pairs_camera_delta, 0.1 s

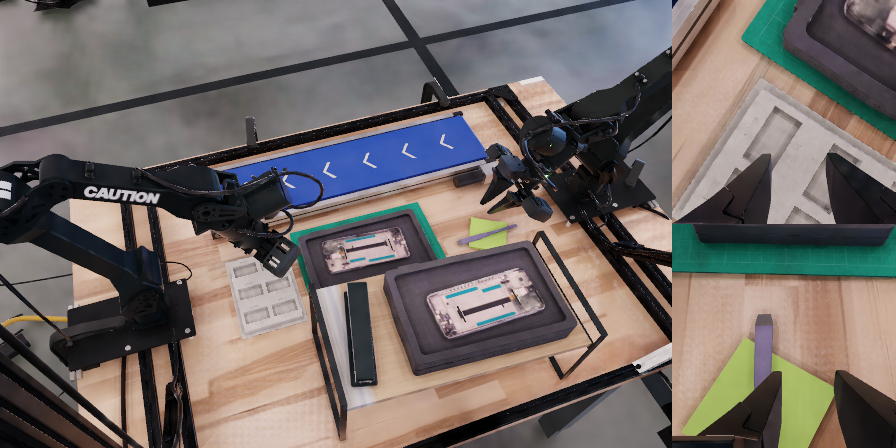R 310 -37 1048, -61 61 51, -31 -78 55, 22. L -126 44 966, 26 31 92, 77 51 -39, 23. Camera 894, 0 -60 -80

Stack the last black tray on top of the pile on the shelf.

R: position x=+21 y=-19 z=+2 rotation rx=+0.6 ry=+2.5 rz=-1.7 grip=+1 | L: position x=+0 y=+0 z=+0 grip=+1
